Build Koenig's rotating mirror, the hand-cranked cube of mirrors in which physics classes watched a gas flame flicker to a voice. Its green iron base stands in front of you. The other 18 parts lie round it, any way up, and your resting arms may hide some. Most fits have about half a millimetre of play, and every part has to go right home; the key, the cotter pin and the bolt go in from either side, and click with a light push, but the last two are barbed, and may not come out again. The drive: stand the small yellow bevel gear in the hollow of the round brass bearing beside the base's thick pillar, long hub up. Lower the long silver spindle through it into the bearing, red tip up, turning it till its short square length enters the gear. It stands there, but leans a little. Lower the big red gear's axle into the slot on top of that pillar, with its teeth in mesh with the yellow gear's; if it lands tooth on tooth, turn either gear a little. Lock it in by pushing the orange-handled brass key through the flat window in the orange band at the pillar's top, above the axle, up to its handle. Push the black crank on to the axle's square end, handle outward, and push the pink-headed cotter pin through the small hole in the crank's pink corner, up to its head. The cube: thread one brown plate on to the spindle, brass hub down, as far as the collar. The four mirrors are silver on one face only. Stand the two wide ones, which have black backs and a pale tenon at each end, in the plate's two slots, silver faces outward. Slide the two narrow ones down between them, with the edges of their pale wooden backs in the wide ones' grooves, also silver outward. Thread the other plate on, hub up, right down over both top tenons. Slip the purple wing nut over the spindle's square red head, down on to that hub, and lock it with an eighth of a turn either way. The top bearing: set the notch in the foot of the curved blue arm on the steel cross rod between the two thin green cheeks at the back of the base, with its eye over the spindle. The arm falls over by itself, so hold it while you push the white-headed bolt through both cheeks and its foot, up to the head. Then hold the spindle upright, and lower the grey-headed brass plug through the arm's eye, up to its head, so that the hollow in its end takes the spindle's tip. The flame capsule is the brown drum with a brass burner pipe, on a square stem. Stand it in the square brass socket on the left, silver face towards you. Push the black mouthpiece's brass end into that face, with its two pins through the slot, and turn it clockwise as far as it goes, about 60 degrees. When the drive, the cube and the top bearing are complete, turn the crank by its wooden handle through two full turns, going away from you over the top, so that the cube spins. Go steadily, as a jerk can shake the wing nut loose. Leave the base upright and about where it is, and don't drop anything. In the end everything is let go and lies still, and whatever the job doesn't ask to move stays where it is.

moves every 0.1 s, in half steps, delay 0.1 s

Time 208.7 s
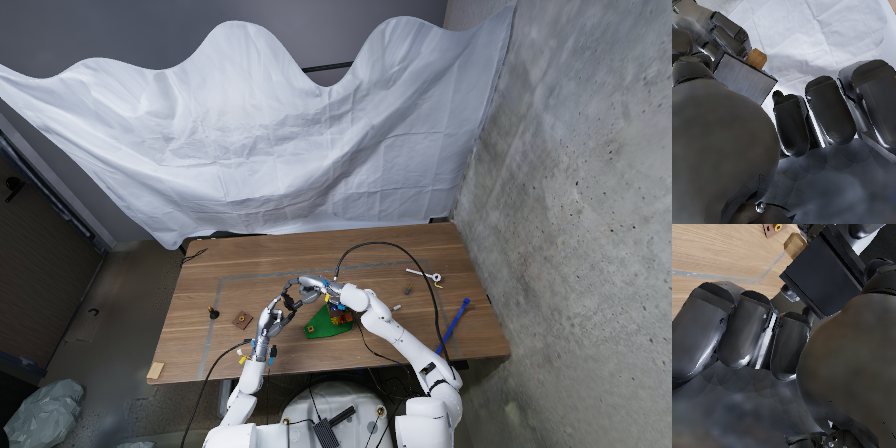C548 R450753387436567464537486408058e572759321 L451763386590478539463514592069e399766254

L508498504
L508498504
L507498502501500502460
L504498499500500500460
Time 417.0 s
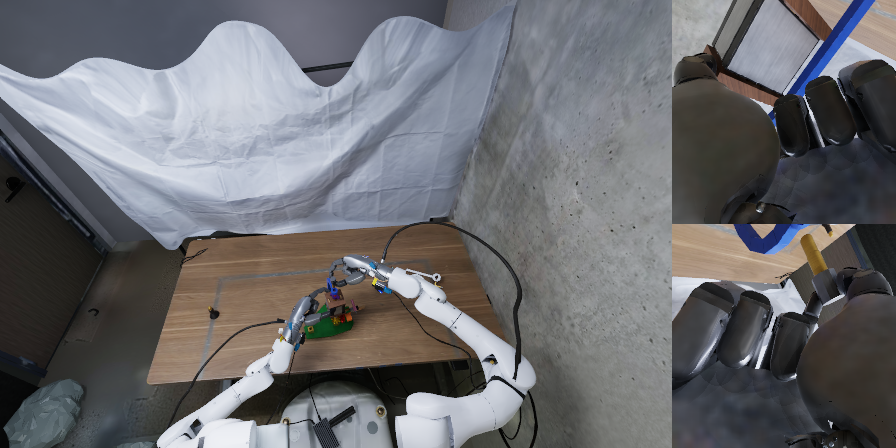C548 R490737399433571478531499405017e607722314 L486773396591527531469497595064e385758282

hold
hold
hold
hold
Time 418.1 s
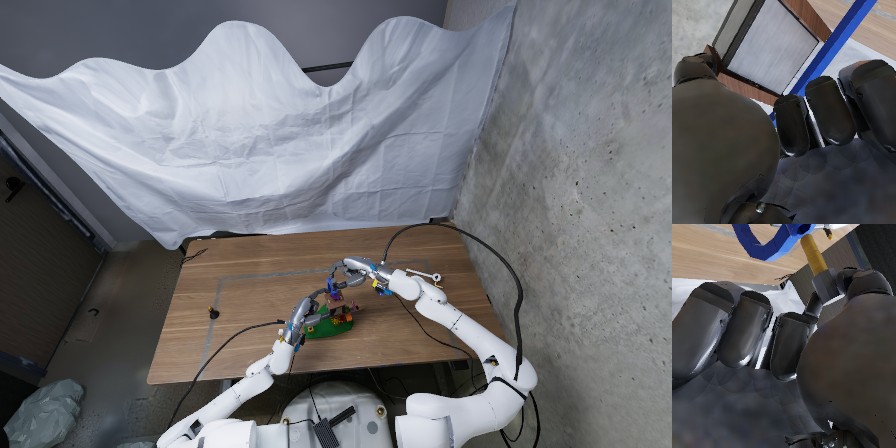C548 R490738398434572478532500405017e607722313 L486773395591527531469497595064e385758282

R497510497
R499512498
R499508498
R499508498
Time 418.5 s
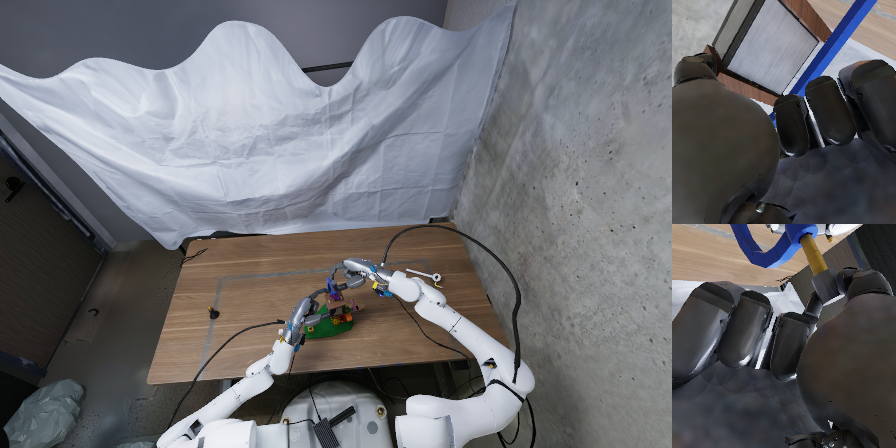C548 R490740397434572478532500405017e607725312 L486773395591527531469497595064e385758282

R500510500e493522498
R498514501e490526498
R497514500
R499510498
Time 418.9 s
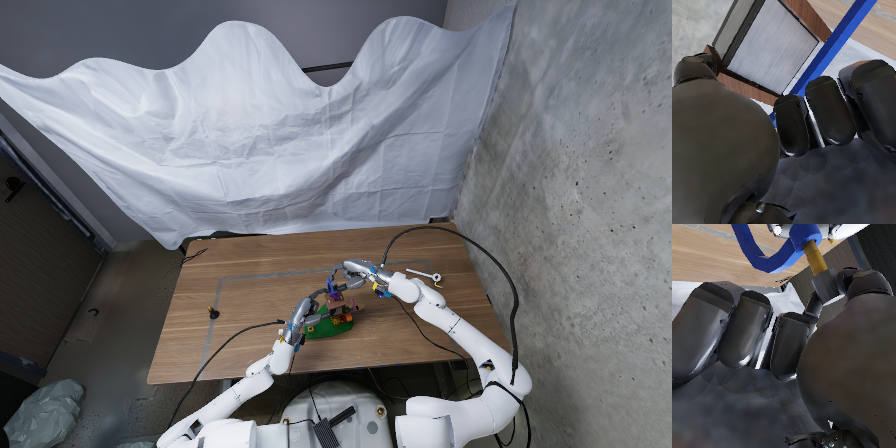C548 R490742397434572478532500405017e606728312 L486773395591527531469497595064e385758282

R499510498
R500514500
R499512498
R499512498e493520498
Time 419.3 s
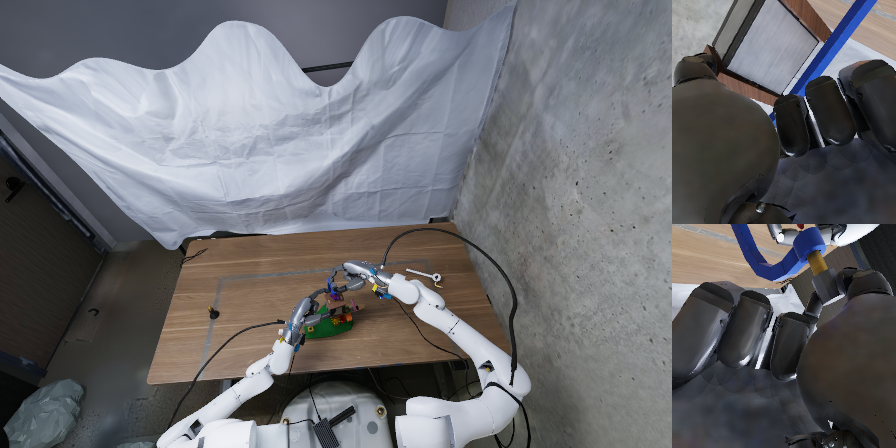C548 R490744397434572478532500405017e605729312 L486773395591527531469497595064e385758282

R497514500e492524496
R499512498
R500510500
R500516500
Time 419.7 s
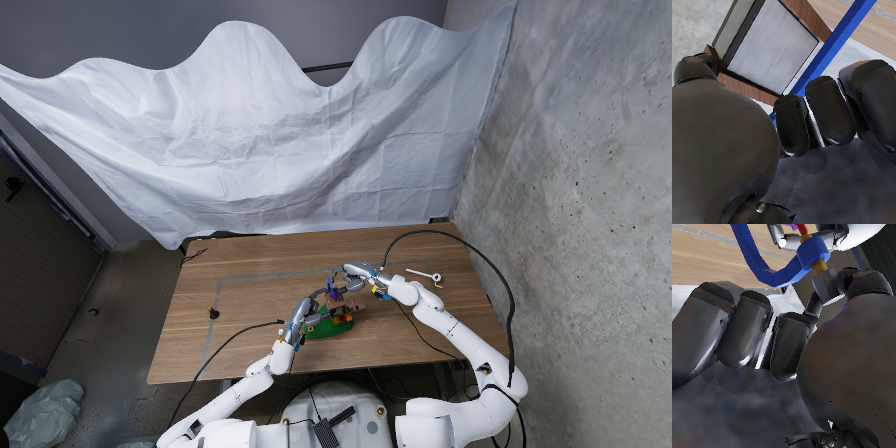C548 R490746397434572478532500405017e605732311 L486773395591527531469497595064e385758282

R500516500
R500516500
R500510500
R499504498
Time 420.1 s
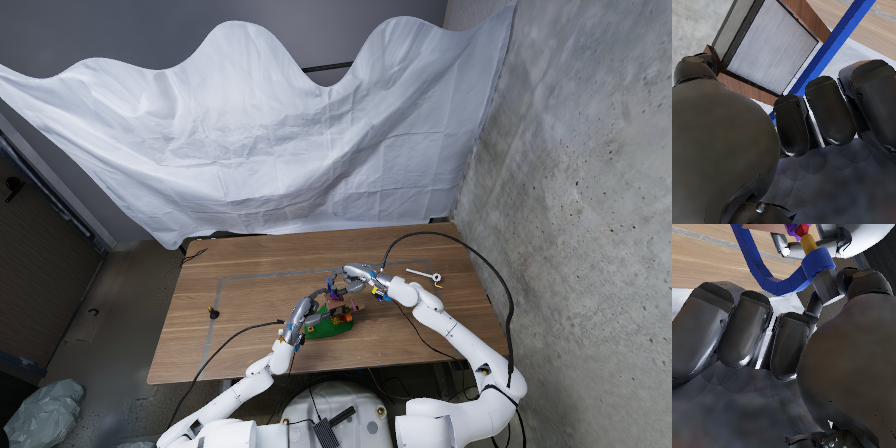C548 R490748397434572477532500405017e604733311 L485774395591527531469497595064e385758282

R500504500
R500504500
R500504500
R500504500
R500504500
R500504500
R500504500
hold
R500504500500498500515 L500498500500500500518
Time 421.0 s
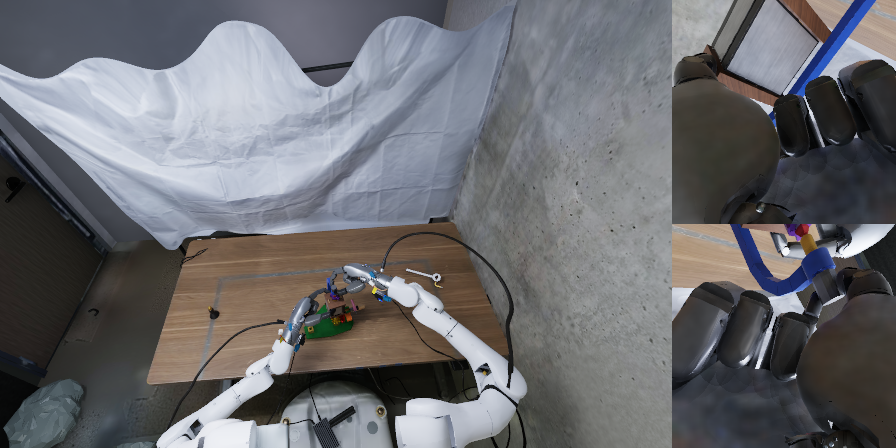C548 R490748397434572478532500405017e604733311 L485774395591527531469497595064e385758282

R500504500500498500515 L500498500500500500518
R500504500499500498513 L500500500500500500509
R497496500 L495504504
R496494498 L495504504
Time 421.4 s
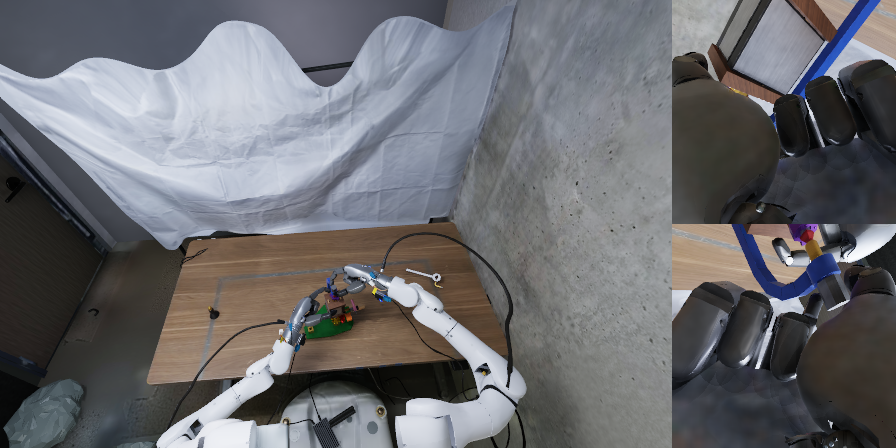C548 R490750398434572477532499405028e604733311 L486773395592526530469497595076e385758282

R497492497 L495504504
R497494497 L495504504
R497494497 L495504504
R499494498 L495504504
R499494498 L497504503
R497494497 L497502503
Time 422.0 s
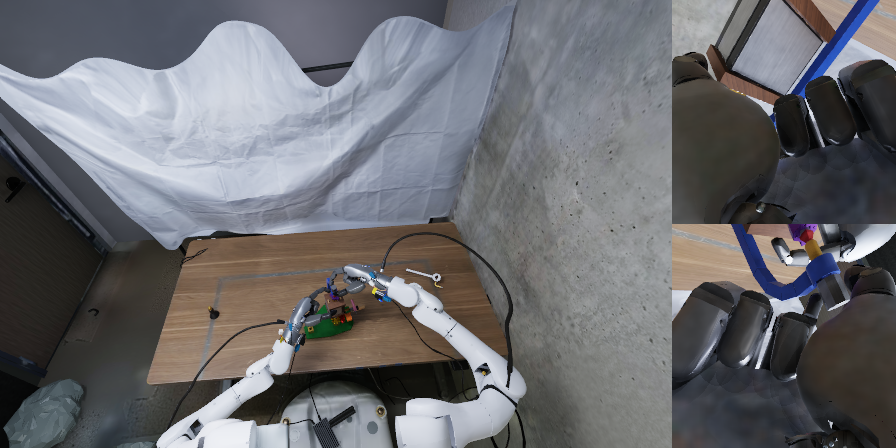C548 R490750398434572477532499405028e604733311 L486773395591527530469497595076e385758282

R497494497
R499494498
R499494498
R499494498
R499494498
R499494498
R499494498
R499494498
R499496498
hold
